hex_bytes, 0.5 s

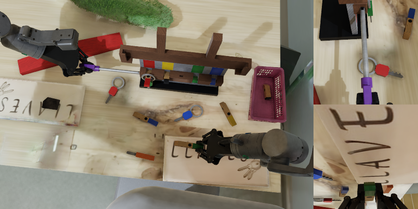R 118 790 102, -55 83 10, -17 1 -99, 13. L -188 749 318, 71 70 -8, -10 -1 -99, 10. Camera 841, 0 96 27, 100 0 0

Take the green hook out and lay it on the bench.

85880388D800804812FFF800800800800800800FC4
